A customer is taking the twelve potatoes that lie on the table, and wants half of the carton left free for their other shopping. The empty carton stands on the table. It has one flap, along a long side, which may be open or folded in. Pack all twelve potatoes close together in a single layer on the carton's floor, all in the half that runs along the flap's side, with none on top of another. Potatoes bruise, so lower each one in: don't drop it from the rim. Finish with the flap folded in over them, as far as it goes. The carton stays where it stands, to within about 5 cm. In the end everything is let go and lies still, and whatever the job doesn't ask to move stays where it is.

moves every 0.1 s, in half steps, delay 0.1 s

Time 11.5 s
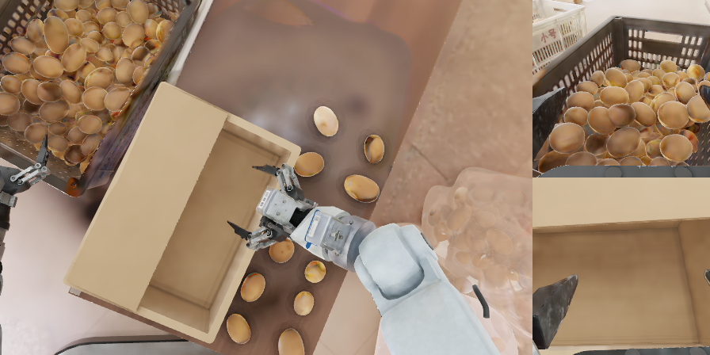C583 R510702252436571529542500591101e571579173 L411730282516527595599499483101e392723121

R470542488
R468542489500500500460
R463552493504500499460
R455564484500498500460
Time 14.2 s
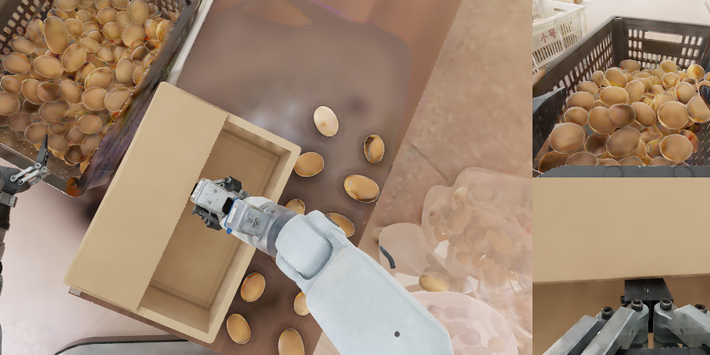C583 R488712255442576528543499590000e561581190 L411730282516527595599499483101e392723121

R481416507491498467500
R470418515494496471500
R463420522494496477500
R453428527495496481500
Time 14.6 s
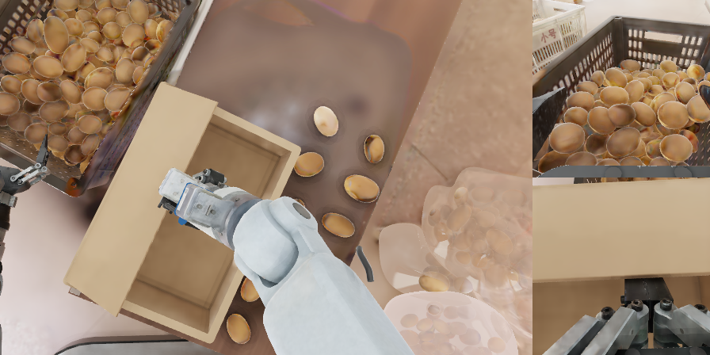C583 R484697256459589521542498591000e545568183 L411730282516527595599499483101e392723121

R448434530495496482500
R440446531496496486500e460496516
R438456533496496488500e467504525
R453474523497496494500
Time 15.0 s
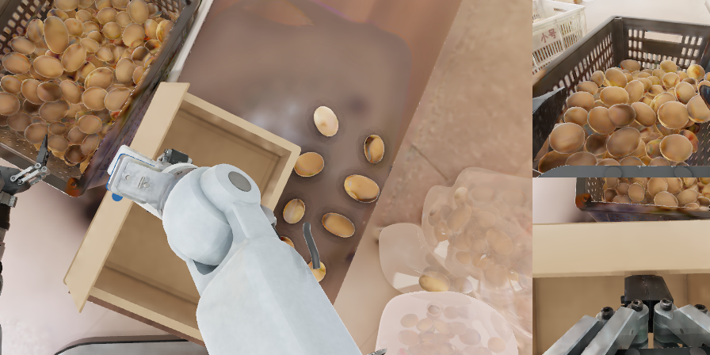C583 R474687262469594516540497592000e534564184 L411730282516527595599499483101e392723121

R451482525499498496500
R447488526497498494500
R453490521497496496500
R459496520e486516528
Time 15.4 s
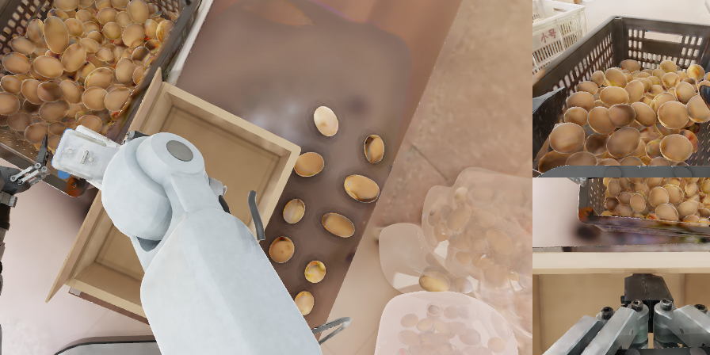C583 R464685266472595514538497593000e527565189 L411730282516527595599499483101e392723121

R462502520e492518529
R460502516500498500500
R470502515
R479500509
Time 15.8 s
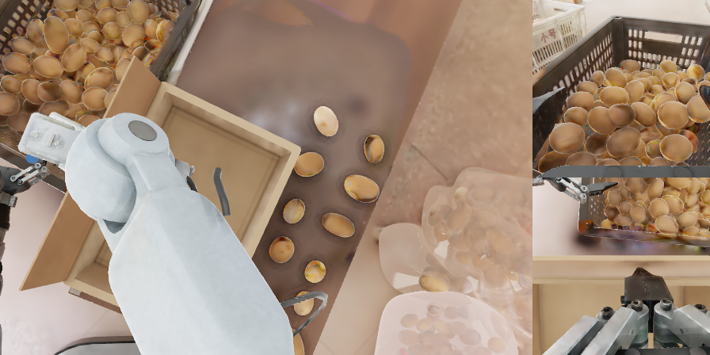C583 R458685269473595514537497593000e524568193 L411730282516527595599499483101e392723121

R485504506
R485504506e506512515
R485506506500498502500e509512517
R485504506
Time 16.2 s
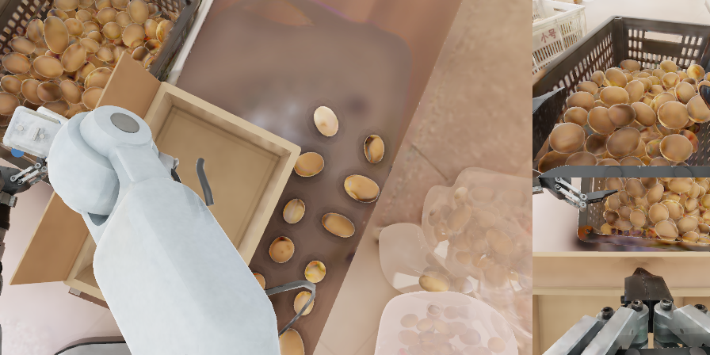C583 R455686270472595514537497593000e522569196 L411730282516527595599499483101e392723121

R487504506
R485504506
R488504504
R496502503
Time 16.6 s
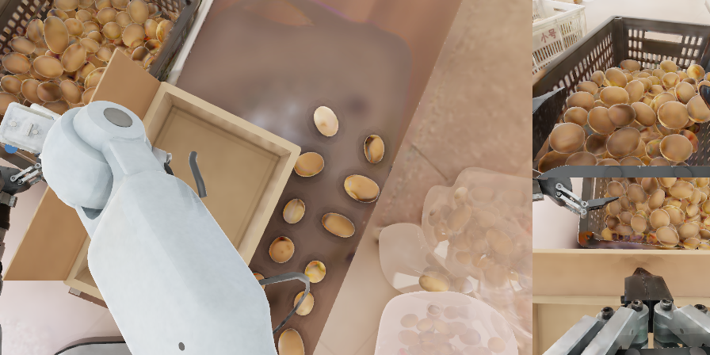C583 R452687272472595514537497593000e522570197 L411730282516527595599499483101e392723121

Re510504502
Re510504502
hold
hold
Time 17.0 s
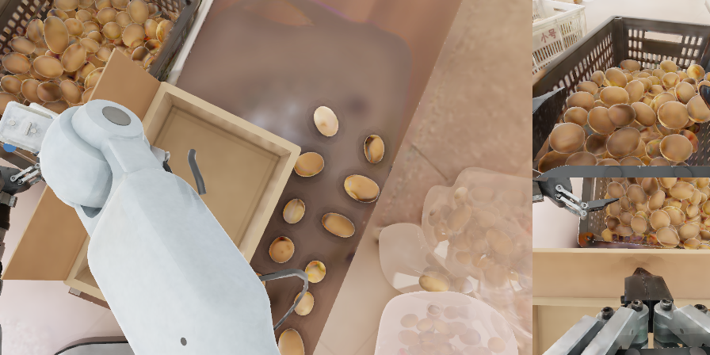C583 R452687272472595514537497593000e523571198 L411730282516527595599499483101e392723121

hold
R509494495502494500500
R521488489502490500500
R541484476502484498500
R556484465503476495500
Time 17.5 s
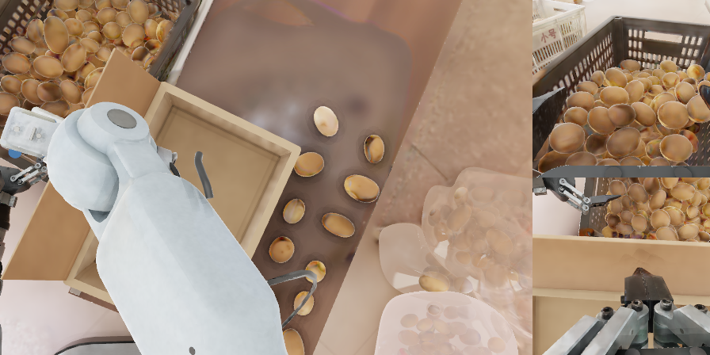C583 R456685270471595513529496595000e526570195 L411730282516527595599499483101e392723121

R560492455504474497500
R557500449504474497500
R555504449502476498500
R553506448502476498500
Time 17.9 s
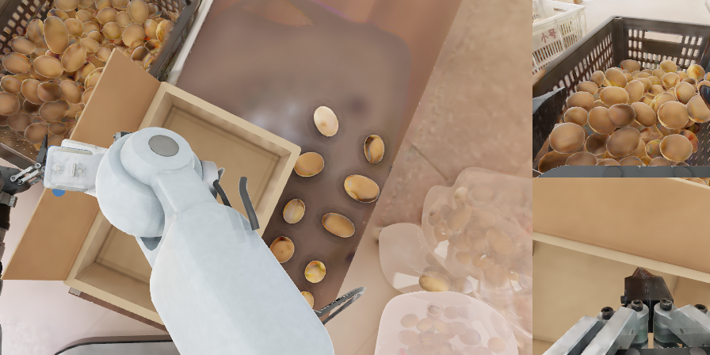C583 R467684261471595511511492599000e536567188 L411730282516527595599499483101e392723121

R555512447502476498500
R552514442502476498500e562504469
R552516442502476498500e562506469
R548516440502474500500
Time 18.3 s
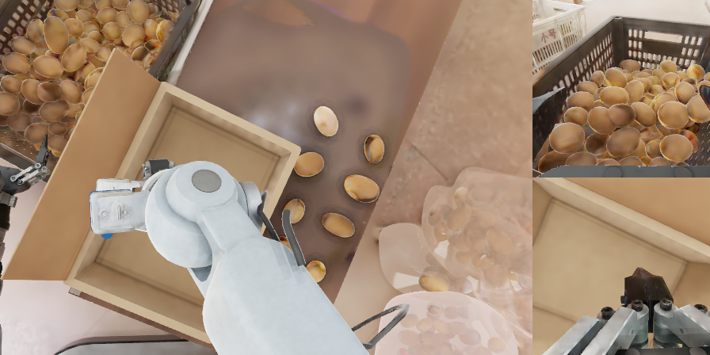C583 R478686251471595508493489599000e545567182 L411730282516527595599499483101e392723121

R550518442502474498500
R550518442502476498500
R548520442502476500500
R550520440502474500500
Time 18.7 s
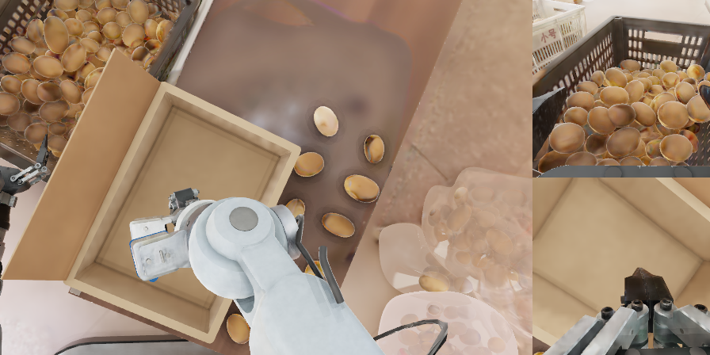C583 R488689241471596505474487596000e554568175 L411730282516527595599499483101e392723121

R531512461502486500500
R527512464502486500514
R538518456504478499512
R548522442502476500510
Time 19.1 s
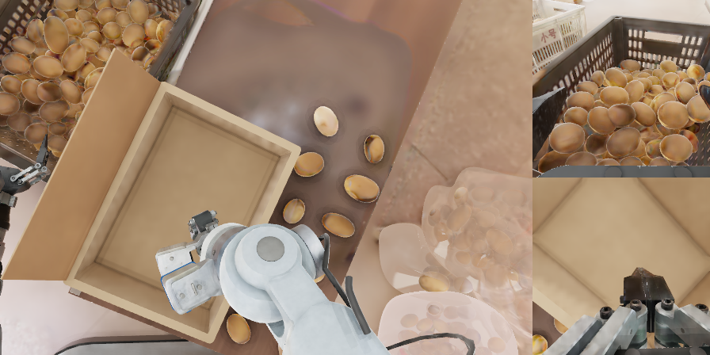C583 R496692233472596504461485591009e561569169 L411730282516527595599499483101e392723121

R528514459500486500500
R527514462500486500514
R538520454502478500513
R546524443502476502510
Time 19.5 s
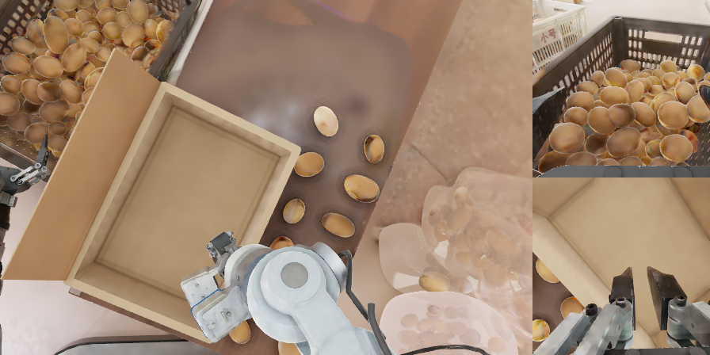C583 R503695224472596501448484584021e567572162 L411730282516527595599499483101e392723121

R527514462500486502500
R527516462500486502514e520510469
R538520454504478499513
R544526441502476500510
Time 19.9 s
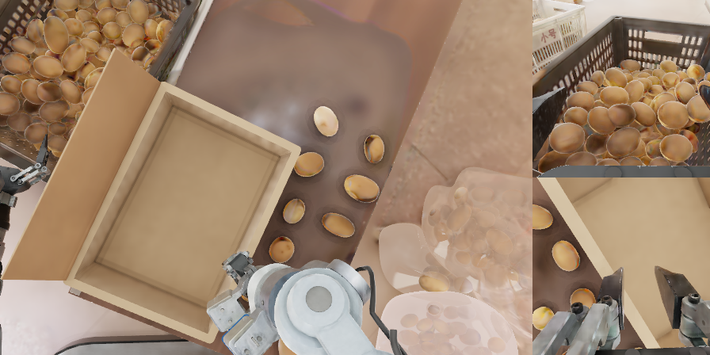C583 R511699216472596499437482576034e573575155 L411730282516527595599499483101e392723121

R523516462500486502500
R523516462500486502514
R536522454504478501513
R540528443502476502510
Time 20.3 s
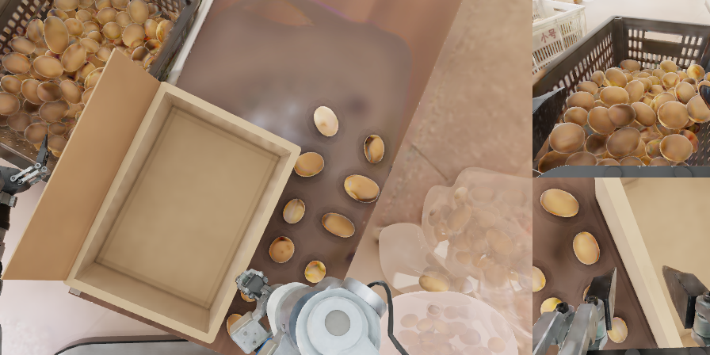C583 R518703208473596497427481565047e579580147 L411730282516527595599499483101e392723121

R521516465500486502500
R521518465503486504514
R534526455504478501514
R536530442503476504510
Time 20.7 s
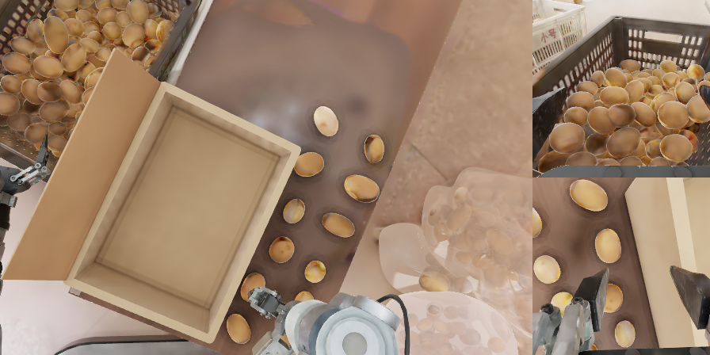C583 R525708199473596495418480554060e583585138 L411730282516527595599499483101e392723121

R519516465501486504500e516530461
R519520467501488504514e516530461
R530528457504480501514
R534532444503476504511
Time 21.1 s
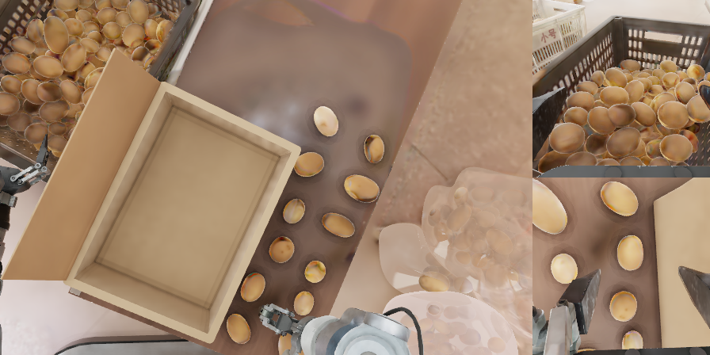C583 R532713191473596493412478542074e585589130 L411730282516527595599499483101e392723121

R532534445503476504505
R533536449503476504500
R529536447503476506500
R535542434498474502500
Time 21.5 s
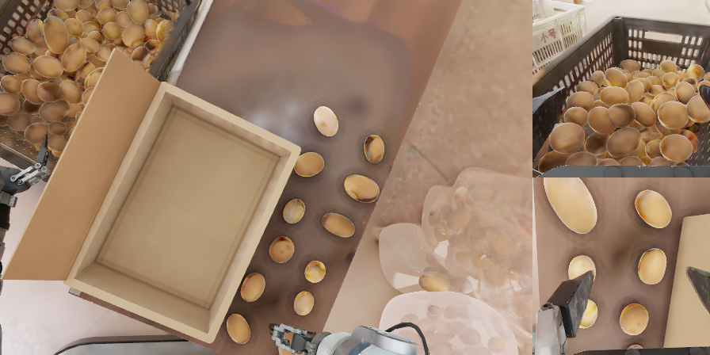C583 R539719182473596493406475523078e583588124 L411730282516527595599499483101e392723121

R531546435498476502500
R525542448501478504500e503502504
R516544457501478506500e507500521
R513546464501480504500
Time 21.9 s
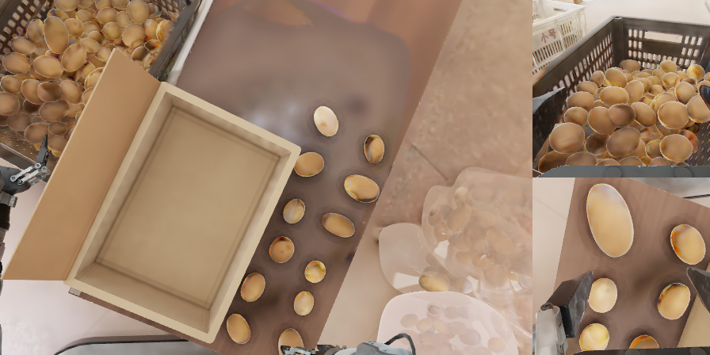C583 R545728172474596488404474505078e581585127 L411730282516527595599499483101e392723121

R505540469501484504500
R503532477501488504500e503494544
R502522486500492502500e494480553
R502520486500492500500
